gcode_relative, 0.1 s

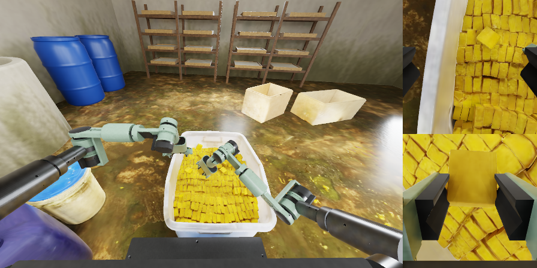R 646 -23 314, 45 19 -87, -66 -59 -47, 34. L 624 105 473, 42 2 -91, 8 -100 1, 74. Base. Camera 102 -2 1027, 79 -2 -61, -1 -100 2

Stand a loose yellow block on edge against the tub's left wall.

T1 G91 G1 X-9.9 Y15.9 Z3.0 A7.2 B5.2 C-3.6 S29.1
T2 G91 G1 X0.0 Y0.0 Z0.0 A0.0 B0.0 C0.0 S75.4
